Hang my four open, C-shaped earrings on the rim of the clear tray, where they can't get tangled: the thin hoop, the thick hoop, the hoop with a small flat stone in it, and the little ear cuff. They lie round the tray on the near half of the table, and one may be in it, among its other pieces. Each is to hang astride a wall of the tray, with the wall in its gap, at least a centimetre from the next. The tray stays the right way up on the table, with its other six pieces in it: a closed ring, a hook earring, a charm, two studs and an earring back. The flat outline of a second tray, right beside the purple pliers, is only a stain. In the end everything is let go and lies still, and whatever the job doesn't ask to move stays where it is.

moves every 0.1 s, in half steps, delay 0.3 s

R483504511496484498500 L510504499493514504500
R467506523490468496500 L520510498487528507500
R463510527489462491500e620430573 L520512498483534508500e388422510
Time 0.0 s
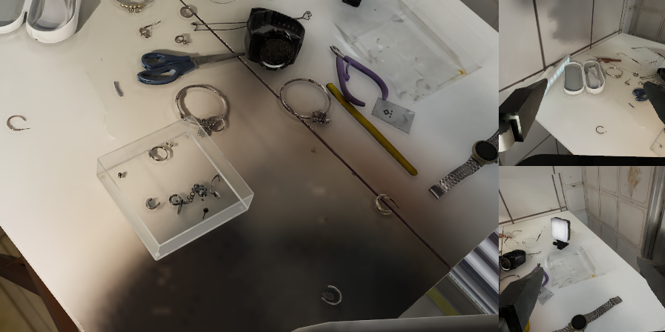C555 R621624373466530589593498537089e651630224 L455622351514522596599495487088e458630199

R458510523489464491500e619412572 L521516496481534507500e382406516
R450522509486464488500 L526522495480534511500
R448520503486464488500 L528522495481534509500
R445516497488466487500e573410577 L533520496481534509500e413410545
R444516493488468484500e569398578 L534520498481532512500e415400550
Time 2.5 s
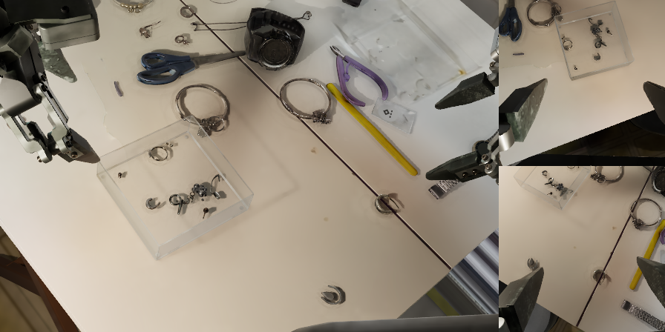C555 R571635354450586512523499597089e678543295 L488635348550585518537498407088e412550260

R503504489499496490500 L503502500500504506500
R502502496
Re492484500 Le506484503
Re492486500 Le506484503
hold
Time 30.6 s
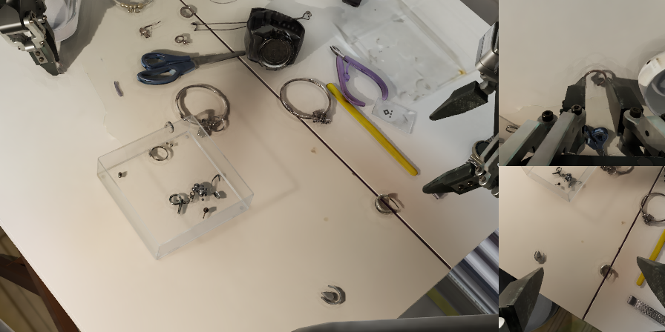C555 R570636351455589510520499598089e672532298 L476668394533594501485504599020e438553313

L559476440515490478500
L559478446512494480500
L552480453515492478500
L546482459519488474500
L530490471489458471500
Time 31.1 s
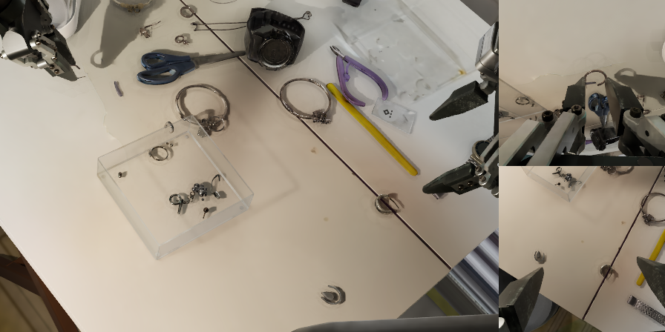C555 R570636351455589510520499598089e672532298 L484662384546586520473493596020e426550298

L516496485455432468500e489506483
L507494499444424468500e497502497
L499496501446424469500
L501496501446426469500
L501500499446424469500
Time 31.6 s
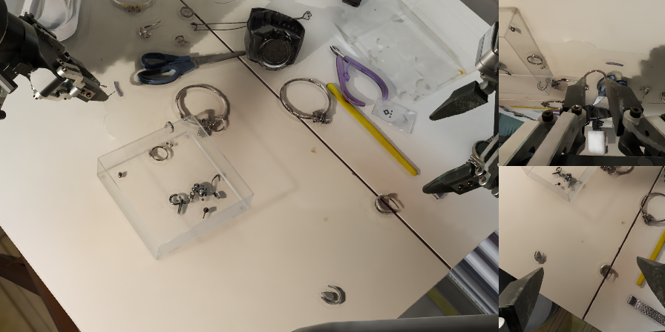C555 R570636351455589510520499598089e672532298 L490660380555578528434521572020e419553288

L500498503446424469500
L501498499444426468500e504490504
L499498501444424470500e510480510
L494498503443424472500
L497496503444422470500
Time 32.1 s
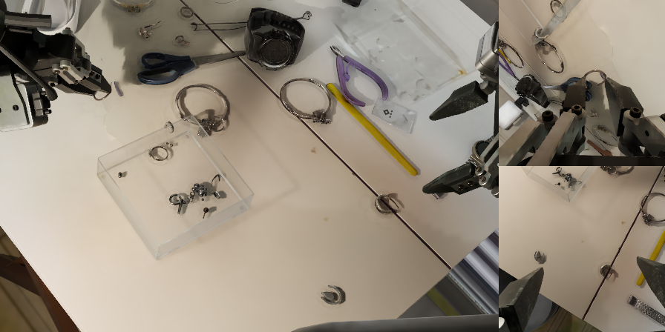C555 R570636351455589510520499598089e672532298 L489661380558576529422563493020e418555287

L494498503444422470500
L496498501444422470500
L497498503444424470500
L497496503444424470500
L497496506446424469500
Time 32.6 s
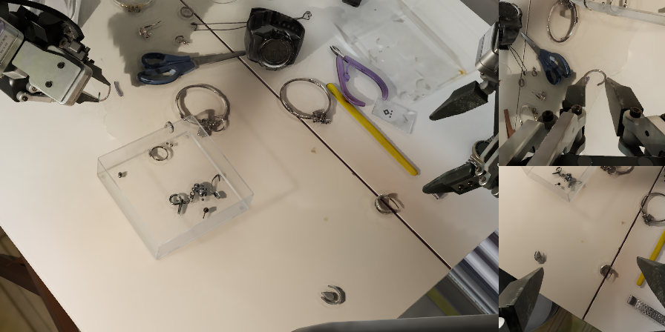C555 R570636351455589510520499598089e672532298 L488662380558575531474553419020e419553288

L500498503446424469500
L496500501444424470500
L513494488477452470500
L527490474510478473500
L539496454515488475500
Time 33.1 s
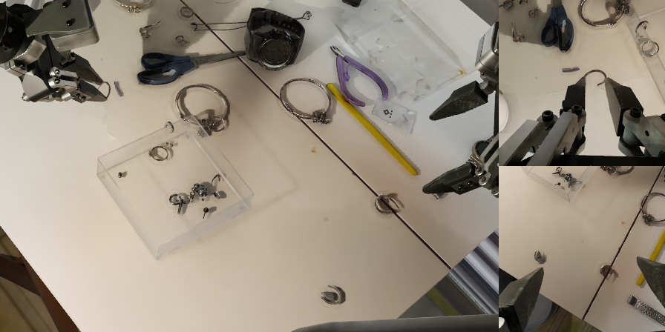C555 R570636351455589510520499598089e672532298 L488662378558574534550500414020e417555285

L541496458509494480500
L530496468507496485500
L522496476507496490500
L517500478506496492500
L513498488503498494500
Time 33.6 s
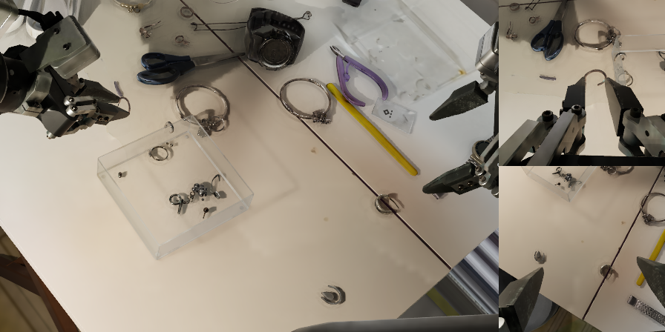C555 R570636351455589510520499598089e672532298 L496661371566559546558499419020e413561276

L507502490502496493500
L506500494506496489500
L509502489507496487500
L507504490507494490500
L509504489506494489500
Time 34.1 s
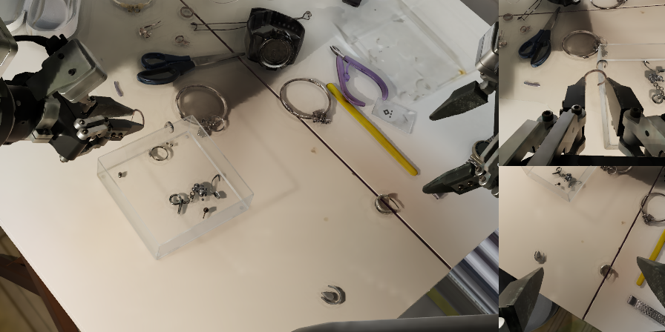C555 R570636351455589510520499598089e672532298 L499661367569551550560498420020e412564273

L507504490503496492500
L500504494
hold
hold
hold
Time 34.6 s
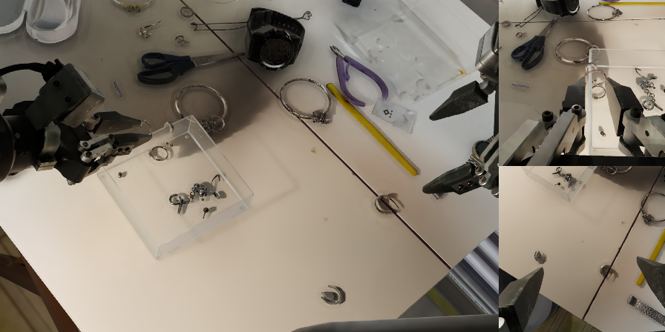C555 R570636351455589510520499598089e672532298 L501662365571545554562497422020e411566271

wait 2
L499502501
L499504501
L500510500
L500516500
L500520500
L499520499
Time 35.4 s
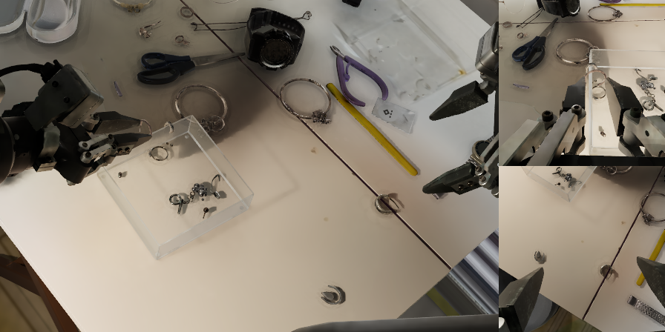C555 R570636351455589510520499598089e672532298 L500662366571545555562497422020e411567271

L499518499
L500518500
L500518500
L500520500
L500514500
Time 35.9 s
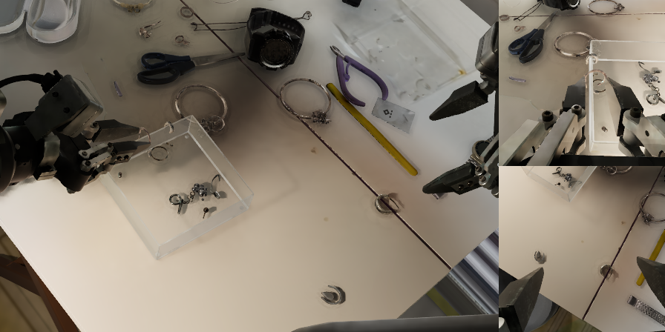C555 R570636351455589510520499598089e672532298 L500666366571545555562497422020e411568273

L499506499
L500502500500502500517
L500502500500502500517
L499502501500500500513
hold
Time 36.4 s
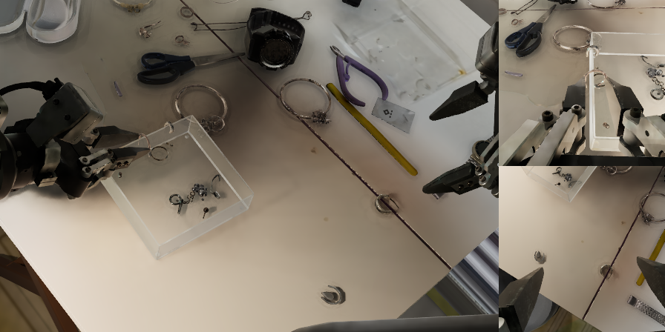C555 R570636351455589510520499598089e672532298 L500668365571545554562497422023e412568275

hold
hold
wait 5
R501516507495506489460 L500490500
R504534513488514476460 L500480500
R508554520486514471460e396430583 L500466500
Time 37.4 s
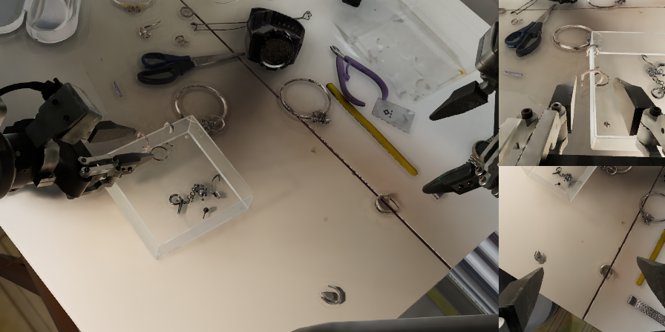C555 R570636351456589509521500598085e667528302 L500668365571545554562497422036e412568274

R508568523488514473471e385438585 L500458500
R512556519491510479484 L501466501
R510548513493508481492 L489456497496500510500
R505548514493510481500e410474550 L475442488488500517500
R504550513493510481500e394472551 L476422492490502518500
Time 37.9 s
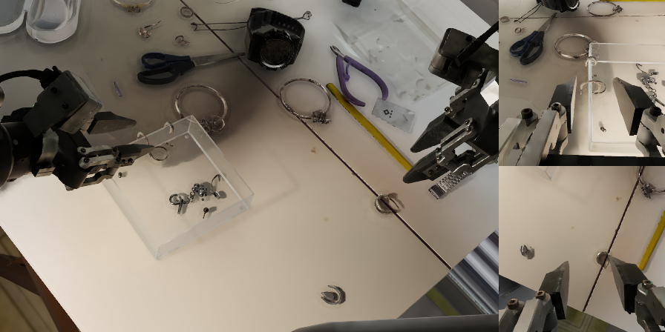C555 R571647355474596504532505595036e651519314 L500662365571545554562497422036e411566270

R511536514496506484500 L487444495494502511500
R508534511496506487500 L486452497494500511500
R507534510495510486500e416486528 L479466490490500515500
R503532509495508486500e400480523 L483460494493500513500
R508524511497504486500 L487468495494500511500
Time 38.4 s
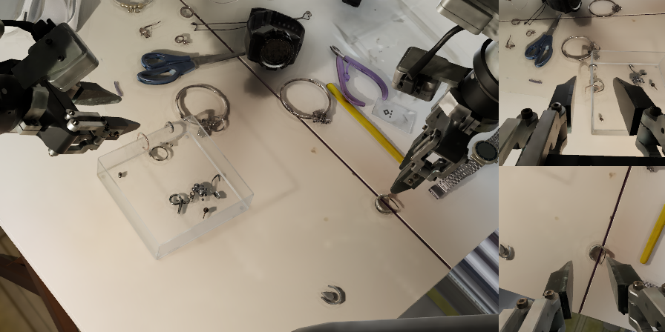C555 R571658357488599500541505591034e631515325 L494650362562562547562497422036e409562260

R507520510499504490500 L489474494494500508500
R506514506499504493500e448492506 L493478498
R503514503497506491500e436490506 L497488500
R507512507499506487500 L499496501
R505514509497506486500
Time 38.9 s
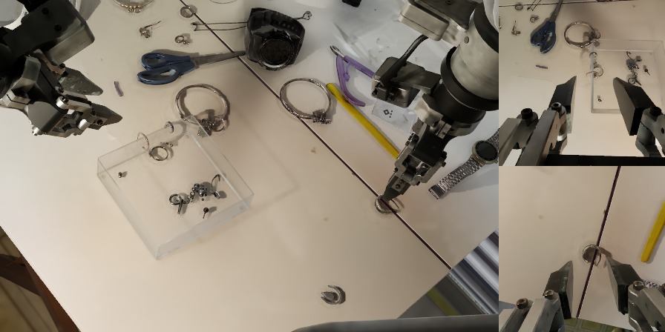C555 R572663358497600497546504589034e615514330 L491644361558569544562498422036e409561257

R503516506497508486500
R498514507497506489500
R498508504500502494500
R498502504
hold
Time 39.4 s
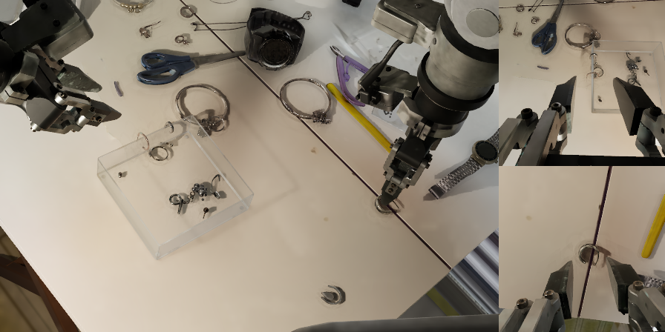C555 R573666359507600495551501586034e606515332 L491644361558569544562498422036e409561256

hold
hold
R499506499
R499512499500496500500
R500510497
R500512497
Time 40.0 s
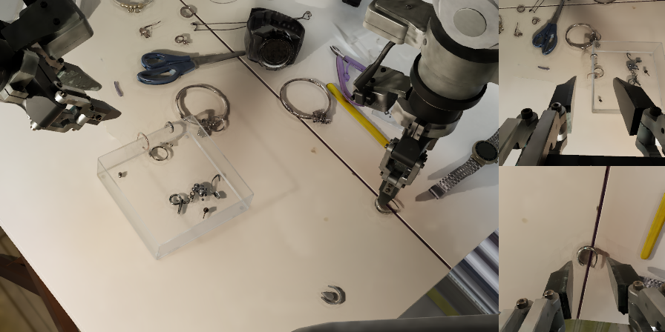C555 R572667360507600496552500586034e604516333 L491644361558569544562498422036e409560256

R500514497499496501500
R501512499
R501510501
R503512503500498500500
R503510500
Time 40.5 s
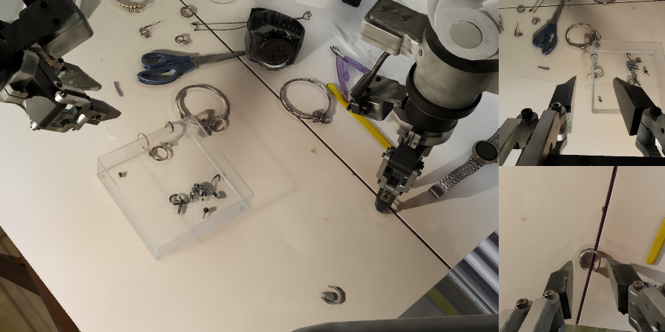C555 R572670359507600495549501587034e603517334 L491644361558569544562498422036e409561256

R503506500
R503504503
R504504502
R503504503
R503504503
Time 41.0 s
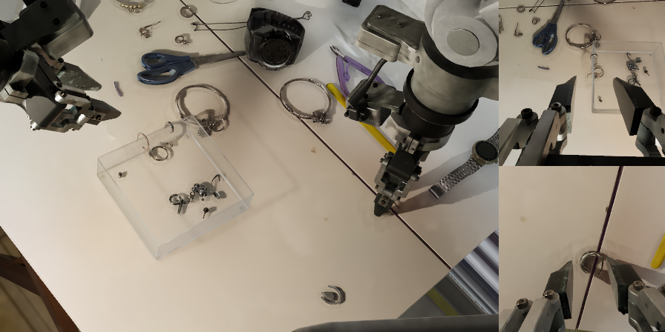C555 R573671359507600495548501588034e603518335 L491644361558569544562498422036e409561256

R504504502
R504502502
R504504502
R504504502
R504504502
